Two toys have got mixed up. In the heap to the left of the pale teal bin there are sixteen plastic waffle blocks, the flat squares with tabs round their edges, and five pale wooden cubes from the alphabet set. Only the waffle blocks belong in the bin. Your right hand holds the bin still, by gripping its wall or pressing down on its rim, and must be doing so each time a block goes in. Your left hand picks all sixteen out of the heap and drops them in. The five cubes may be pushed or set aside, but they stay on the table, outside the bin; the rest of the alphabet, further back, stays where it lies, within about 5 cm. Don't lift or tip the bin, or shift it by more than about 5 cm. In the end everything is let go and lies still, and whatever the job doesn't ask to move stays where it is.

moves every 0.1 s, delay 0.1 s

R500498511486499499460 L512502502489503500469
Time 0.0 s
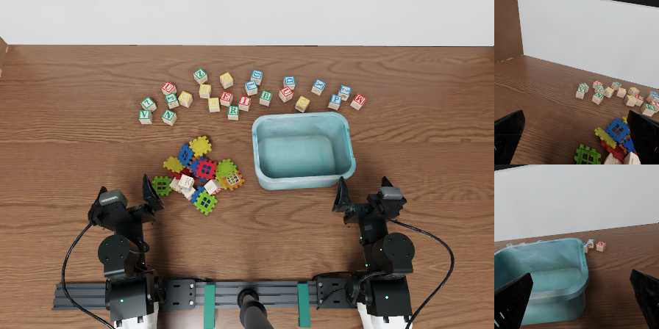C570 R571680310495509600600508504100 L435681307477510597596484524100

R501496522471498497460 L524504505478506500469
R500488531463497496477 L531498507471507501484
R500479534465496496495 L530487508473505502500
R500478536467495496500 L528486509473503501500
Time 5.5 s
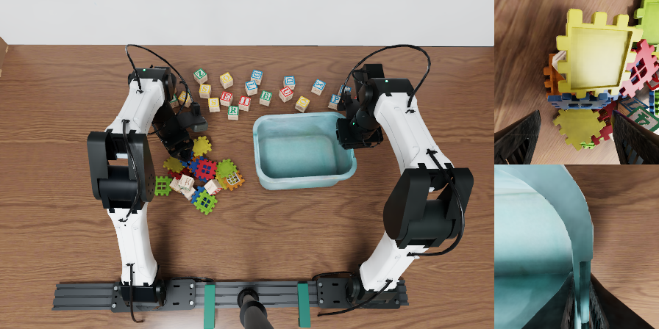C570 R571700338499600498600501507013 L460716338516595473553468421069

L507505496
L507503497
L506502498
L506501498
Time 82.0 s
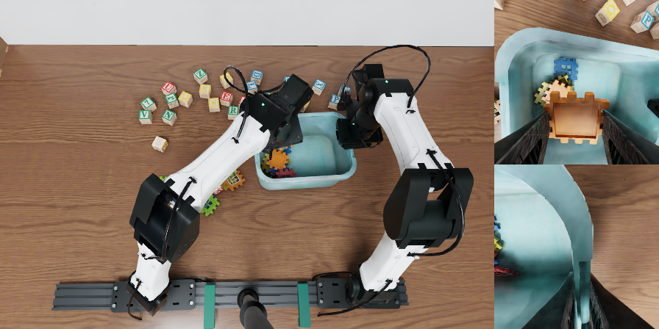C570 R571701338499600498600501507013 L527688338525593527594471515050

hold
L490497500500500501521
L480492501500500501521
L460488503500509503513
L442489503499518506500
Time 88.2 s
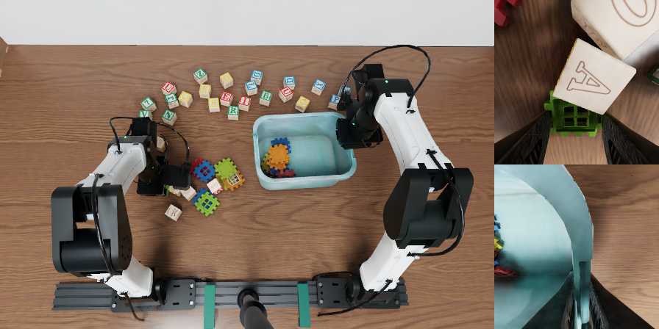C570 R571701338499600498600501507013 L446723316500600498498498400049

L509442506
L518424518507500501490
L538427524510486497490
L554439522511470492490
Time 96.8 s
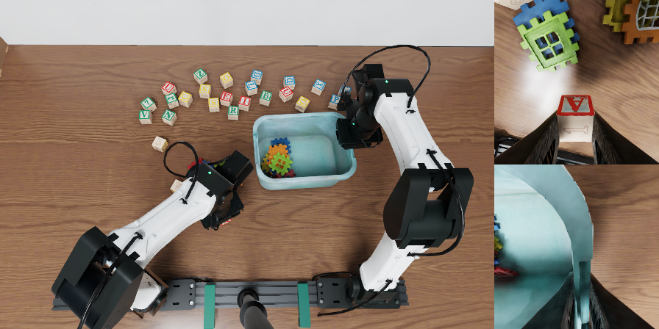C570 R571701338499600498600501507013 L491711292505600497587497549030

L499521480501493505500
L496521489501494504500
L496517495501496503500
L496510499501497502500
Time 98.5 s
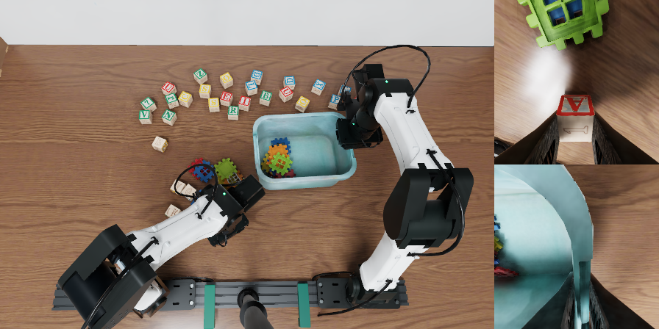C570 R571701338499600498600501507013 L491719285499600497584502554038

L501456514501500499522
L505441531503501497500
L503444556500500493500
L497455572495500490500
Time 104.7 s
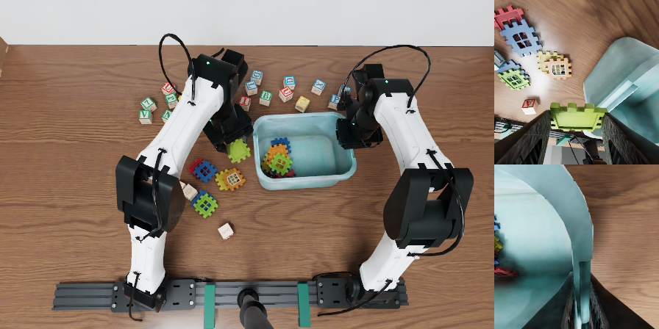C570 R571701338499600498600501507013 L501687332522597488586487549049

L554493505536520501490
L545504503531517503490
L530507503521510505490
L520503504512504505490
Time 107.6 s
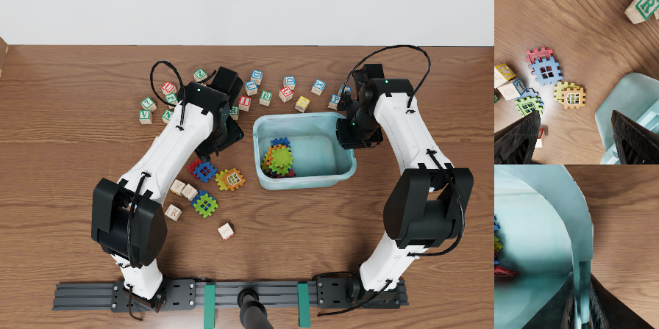C570 R571701338499600498600501507013 L486694332503600506581493558069

L468537484491486503500
L479523487494492502500
L488513489496496501500
L494507491497498501500
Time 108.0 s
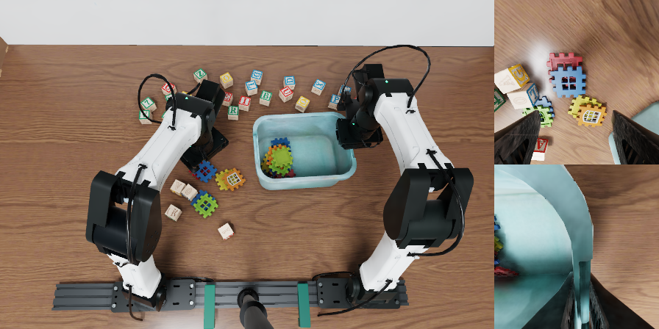C570 R571701338499600498600501507013 L478704329501600500572499569069

L495506491497499501500
L495505491497499501500
L494505491497499501500
L495503493
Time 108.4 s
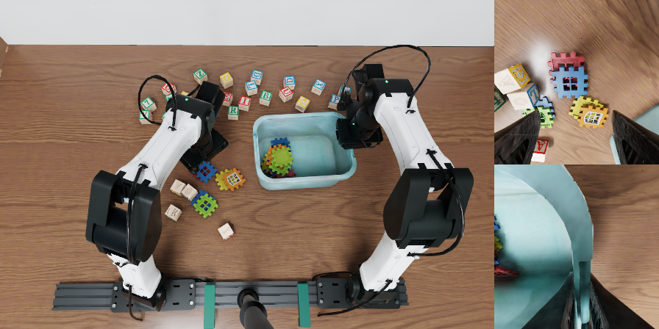C570 R571701338499600498600501507013 L478705328500600499572500569069

L497501496
L498499498
L499498499
L499498499
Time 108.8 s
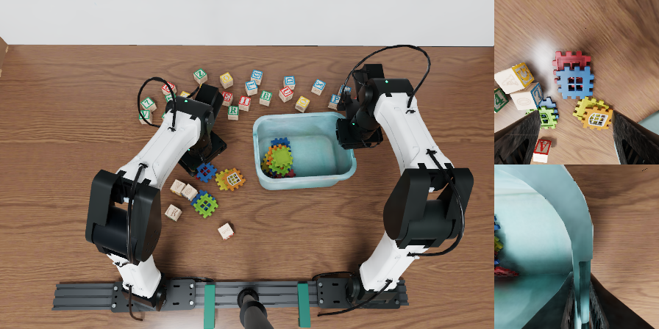C570 R571701338499600498600501507013 L477706327500600497572502570069

L500498500
L500498500
hold
hold
hold
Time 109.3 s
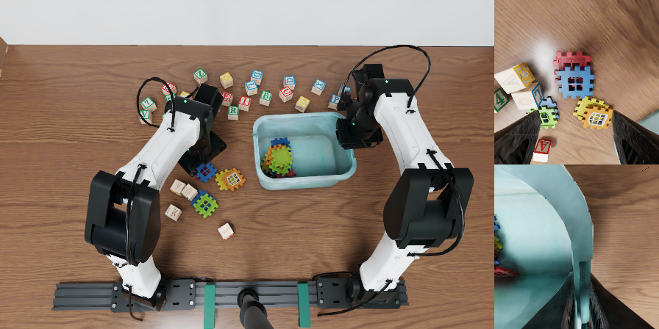C570 R571701338499600498600501507013 L476705327500600498572501570069

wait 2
L499513501
L498526502500499500500
L498534501
L498537499
L499535498496499501500
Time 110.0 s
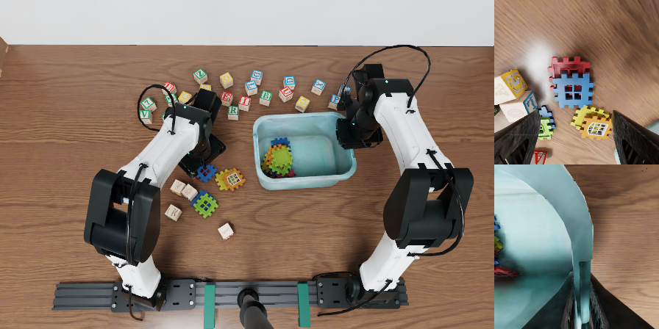C570 R571701338499600498600501507013 L476711328501600501571498570069

L499532496495499501500
L499526497496500501500
L500521497497500501500
L500518497497500501500
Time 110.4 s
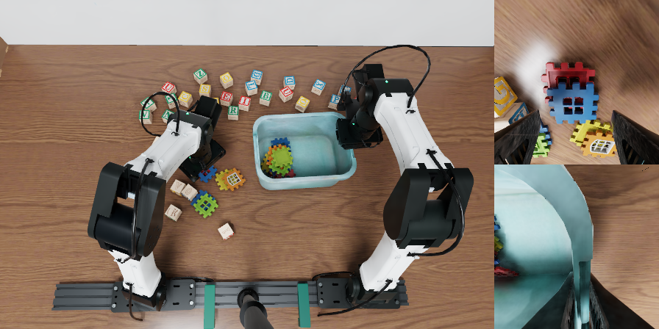C570 R571701338499600498600501507013 L476717328501600501571499571069

L500516497496500501500
L500514498496500501500
L500513498497500501500
L500512499
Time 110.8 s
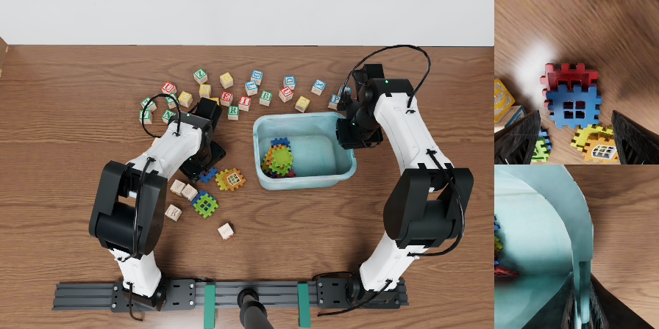C570 R571701338499600498600501507013 L476719328501600500571500571069

L500511498
L500511498497500501500
L500509498
L500506499
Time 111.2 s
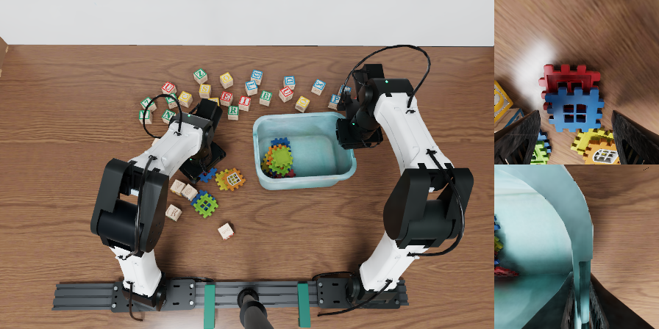C570 R571701338499600498600501507013 L476721327500600498571501571069

L501502501
hold
hold
hold
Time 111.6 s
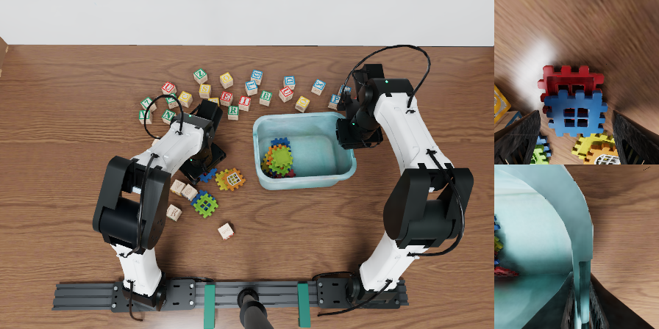C570 R571701338499600498600501507013 L476722327500600497571502571069

hold
hold
L502499501500500500468
L502499501500500500468
L502498501501500500484
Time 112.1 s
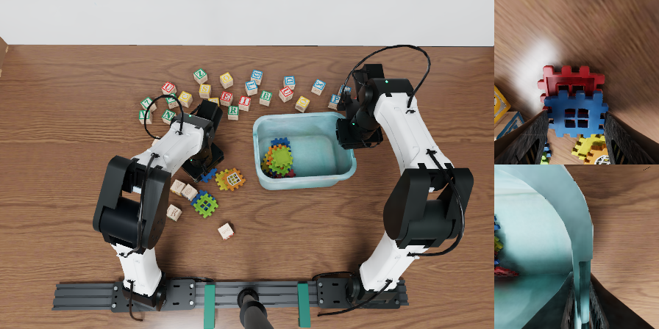C570 R571701338499600498600501507013 L476722327500600497570502571051

L501497502501500500489
L500481502501501499489
L500464502502503499489
L509440505508511496490
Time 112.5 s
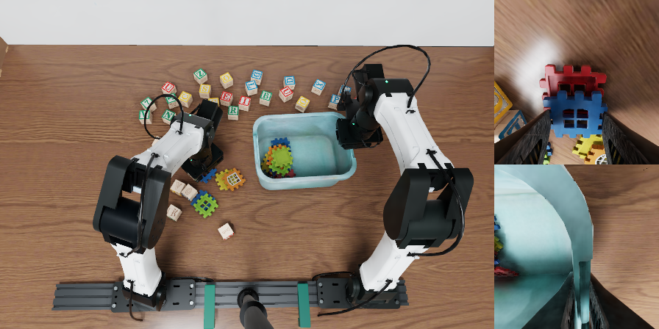C570 R571701338499600498600501507013 L475721326499600495570504571049

L518421510515520493490
L532412512520526490490
L545414509520530489490
L558428504518532490490
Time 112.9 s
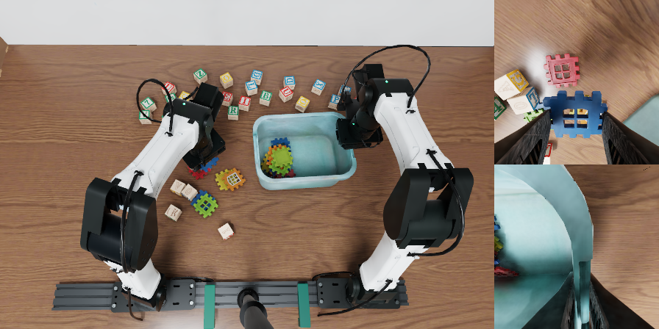C570 R571701338499600498600501507013 L480700329504600507580493559049

L566439502516532491490
L574460501515530492490
L579477501514527492490
L576500501508518495490
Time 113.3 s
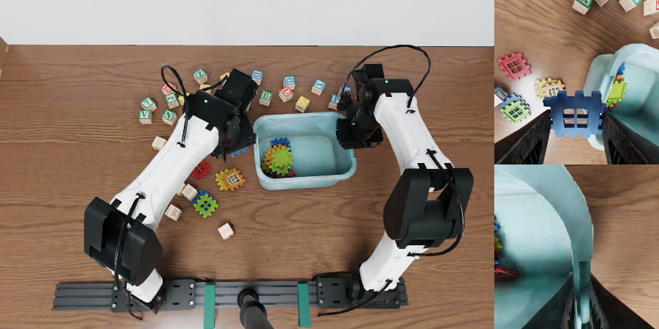C570 R571701338499600498600501507013 L502683332517596523593477529049

L572514501502511498490
L557516501500504499490
L545512503
L525501503
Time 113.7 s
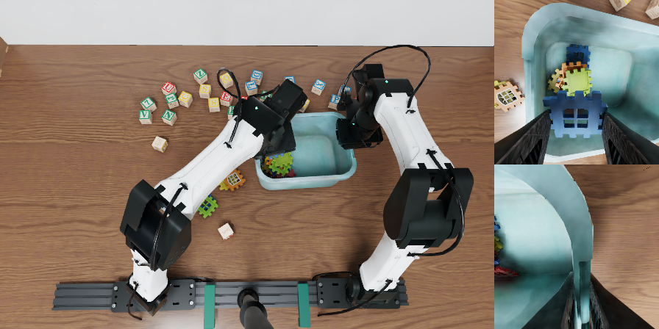C570 R571701338499600498600501507013 L524689332522595521595475516049

L513494504503499498490
L506492503503499499490
L505492502503500499490
L505493502503501499490
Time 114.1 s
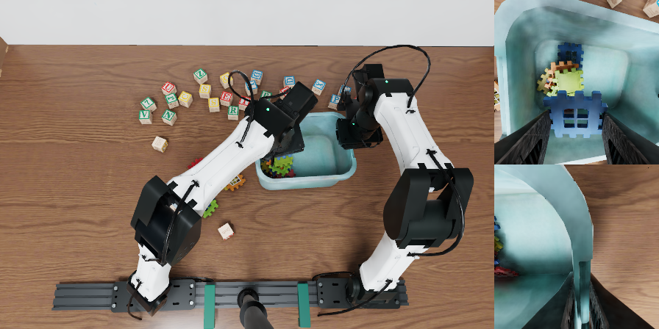C570 R571701338499600498600501507013 L528690333522595522595474517049

L505493501
L504494501
L503496500
L501497500
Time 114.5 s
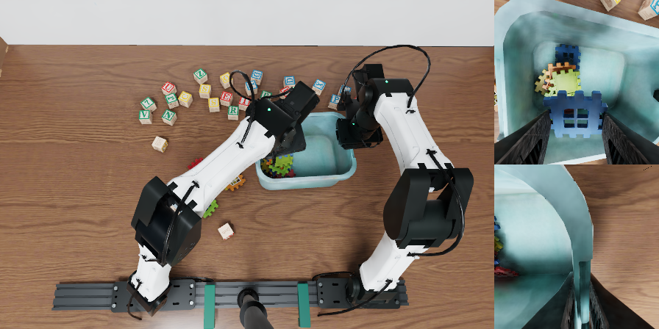C570 R571701338499600498600501507013 L529689333522595523595474516049

L500498500
L500498500
L500498500
hold
L500498500
hold
L500498500
L500498500
L500498500
L491494499500500500521
L482491499500500499521
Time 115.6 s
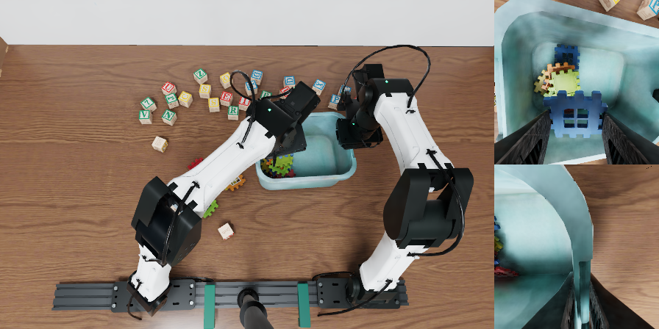C570 R571701338499600498600501507013 L529689333522595524595474516052

L461485497497494501514
L443482494494488502500
L426488493490481503500
L420496491487476504500
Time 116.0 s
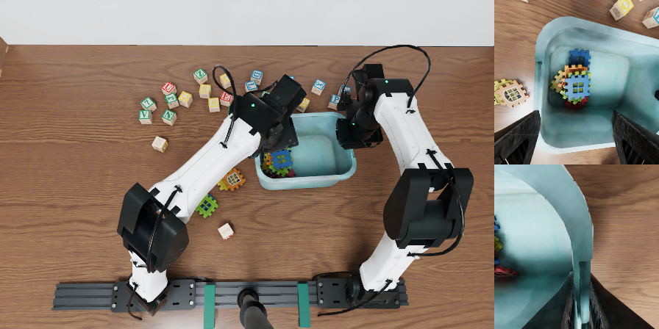C570 R571701338499600498600501507013 L518683333520595524594475521069

L423514479484473505500
L430526468484472504500
L443539452484471504500
L452545444484470505500
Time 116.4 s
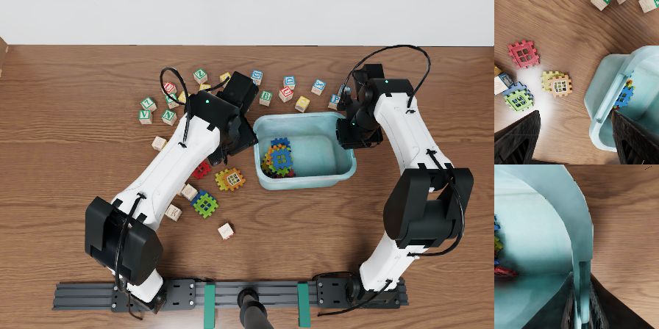C570 R571701338499600498600501507013 L494686327509598515587485547069

L462545445485470504500
L465544448486470505500
L470536457490476504500
L475529464493482503500
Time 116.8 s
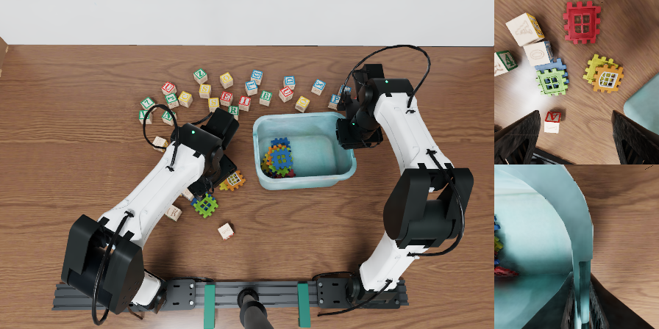C570 R571701338499600498600501507013 L483699310502600502573497569069

L482518477496488502500
L487510486497491501500
L491507492497494501500
L492506493497495501500
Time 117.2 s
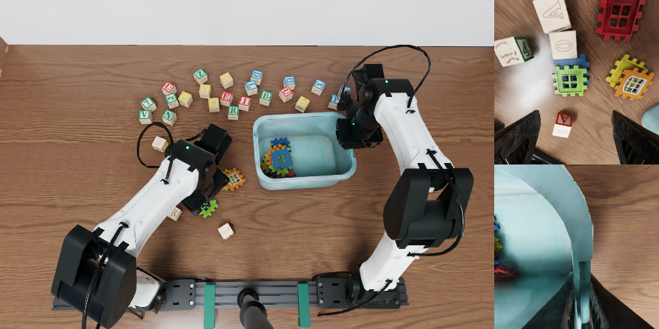C570 R571701338499600498600501507013 L479703304501600500566499575069

L492507492497496501500
L492507492497496501500
L494505494498496501500
L497502497
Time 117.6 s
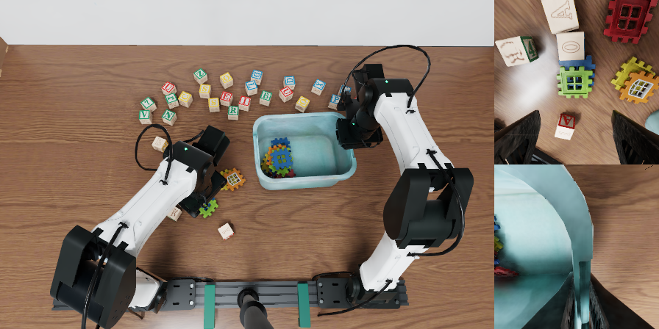C570 R571701338499600498600501507013 L478705303500600499564501577069

L499501498
hold
hold
hold
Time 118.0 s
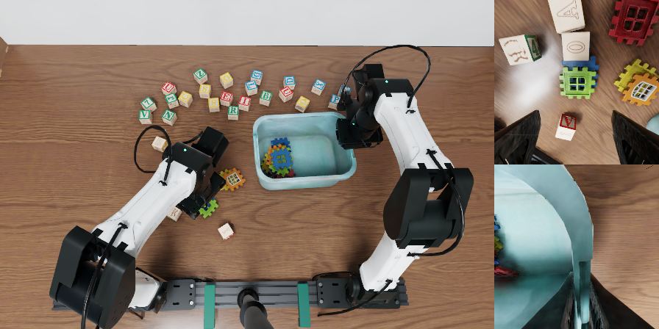C570 R571701338499600498600501507013 L477705302500600498563502578069

hold
L500514502
L501527504
L500535501
L498538497496500502500
